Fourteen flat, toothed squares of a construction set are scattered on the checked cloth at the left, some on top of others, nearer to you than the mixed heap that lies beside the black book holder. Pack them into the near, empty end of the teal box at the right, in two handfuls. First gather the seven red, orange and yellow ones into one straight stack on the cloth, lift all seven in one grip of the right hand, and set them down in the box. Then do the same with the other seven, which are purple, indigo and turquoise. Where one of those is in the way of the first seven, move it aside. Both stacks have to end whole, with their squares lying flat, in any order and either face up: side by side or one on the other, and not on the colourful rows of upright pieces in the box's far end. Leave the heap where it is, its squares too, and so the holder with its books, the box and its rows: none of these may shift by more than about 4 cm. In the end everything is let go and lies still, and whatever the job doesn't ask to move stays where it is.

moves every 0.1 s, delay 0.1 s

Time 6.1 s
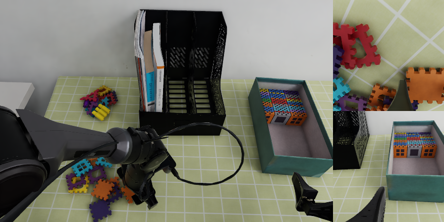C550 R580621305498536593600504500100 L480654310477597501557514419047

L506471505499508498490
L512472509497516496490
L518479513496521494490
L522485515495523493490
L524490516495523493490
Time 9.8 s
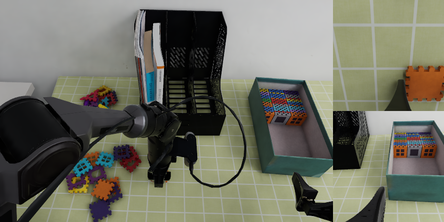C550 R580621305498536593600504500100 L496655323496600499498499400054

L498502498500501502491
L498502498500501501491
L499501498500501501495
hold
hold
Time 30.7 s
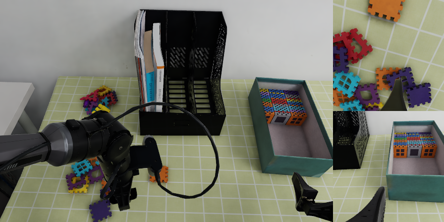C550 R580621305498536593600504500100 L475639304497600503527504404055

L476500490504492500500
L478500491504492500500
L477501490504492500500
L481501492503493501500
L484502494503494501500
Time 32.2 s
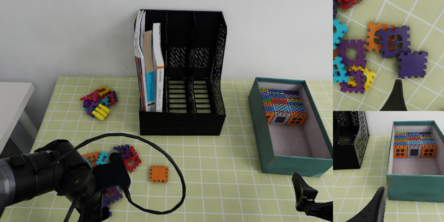C550 R580621305498536593600504500100 L462641296497600508543508410055

L496502501
L496502501
L496503501
L496502501
L498501501
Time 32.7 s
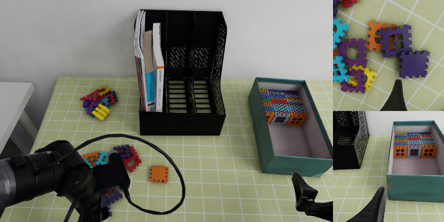C550 R580621305498536593600504500100 L461642296496600508543509410055

hold
hold
hold
L501515501504500504500
L502530502507500508500
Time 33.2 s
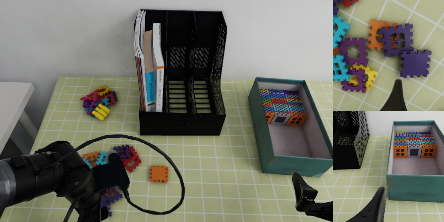C550 R580621305498536593600504500100 L461642296496600509543510410055

L502527502507500508500
L502522504505500504500
L502519504
L501516503
L501512502
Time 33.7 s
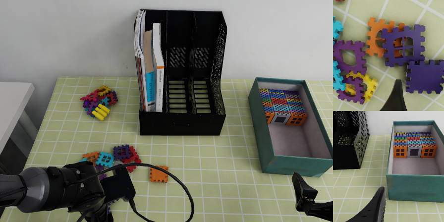C550 R580621305498536593600504500100 L460653298487598516543520412055

L501506501
L501504500
hold
hold
hold
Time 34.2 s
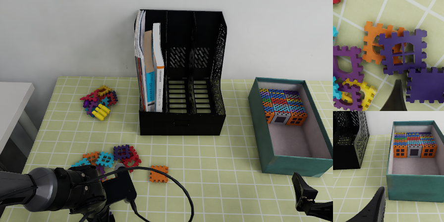C550 R580621305498536593600504500100 L461655298488598516542520412055

hold
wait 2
L499500500500500500479
L499500500499500500479
L500500500500500500489
L500500500500501500489
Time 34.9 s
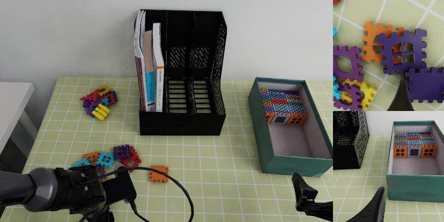C550 R580621305498536593600504500100 L460655298488598516542520412047

L500500500500500500489
L500487500
L500475500
L513471498497507499490
L525474494494512499490
L537482491492516498490
L543488490491518498490
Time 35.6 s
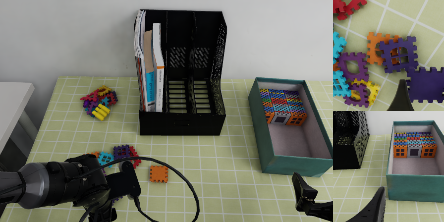C550 R580621305498536593600504500100 L465648298490598514534517408047

L544493489491519499490
L541496489491518499490
L530497491493513499490
L525499492494510499490
L522499492495509500490
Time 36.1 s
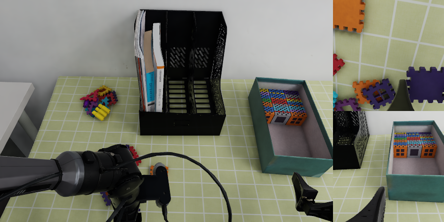C550 R580621305498536593600504500100 L480646296494600507513507401047

L521499493495509500490
L519499493496508500490
L515499494496506499490
L511498494497504499490
L508500495497503500490
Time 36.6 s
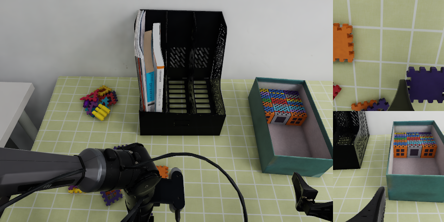C550 R580621305498536593600504500100 L487647294495600502502502400047

L507502495498502500490
L507504496498502500490
L508505496498503499490
L508504497498502499490
L508501498
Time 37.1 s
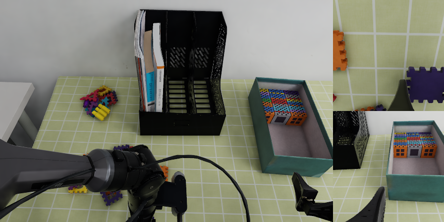C550 R580621305498536593600504500100 L488649293493600499499499400047

L507498498
L507497499
L507497499
L507497499
L505497499
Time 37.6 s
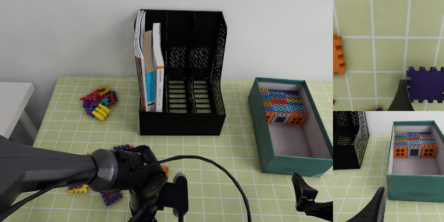C550 R580621305498536593600504500100 L489650293493600499499499400047

L503498499
hold
hold
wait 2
L500508498501501500490
L500515497502502500490
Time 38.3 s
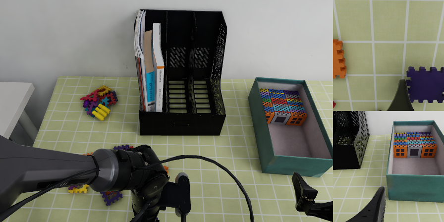C550 R580621305498536593600504500100 L490649293495600499498499400047

L500518497
L497518499
L497513501
L497509501
L496506501501500501514
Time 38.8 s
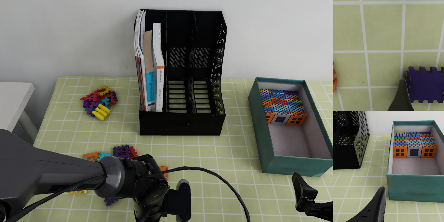C550 R580621305498536593600504500100 L491654292496600499496499400047

L496504500
L495503500
L496503501500500502491
L496503501500500502491
L496502501500500501495
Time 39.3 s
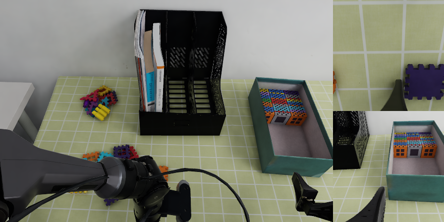C550 R580621305498536593600504500100 L491655291495600500496500400053

L497501501
hold
hold
L500489500500499500506
L500478500500499500506
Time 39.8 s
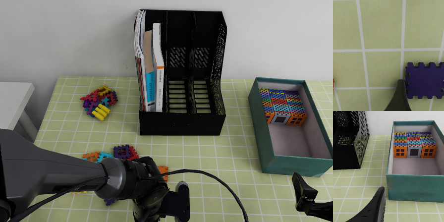C550 R580621305498536593600504500100 L490656291495600500496499400052

L495467505502492500500
L488461508504485500500
L478466515505479500500
L470472519505476500500
L464481522504476501500
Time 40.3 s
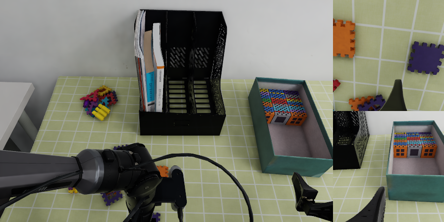C550 R580621305498536593600504500100 L487645294495600503508503400056

L462487521504477501500
L472493514502484501500
L475496512502486501500
L477497511502487501500
L477497511502487500500
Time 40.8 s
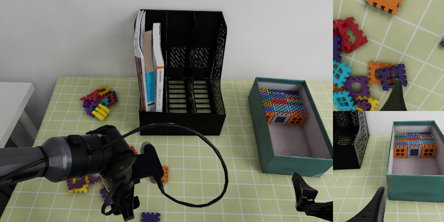C550 R580621305498536593600504500100 L475640302494600507537509408056

L482497509502490500500
L486499508502491500500
L488500507502492500500
L489501506502493500500
L491501506502494499500
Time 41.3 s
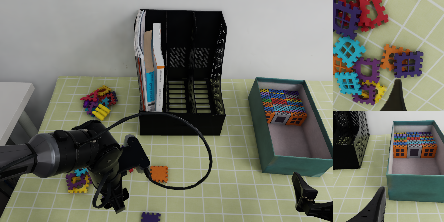C550 R580621305498536593600504500100 L469641305491599508548511413056

L494500505502496499500
L497502504502497499500
L499504503
L500505502
L500503502
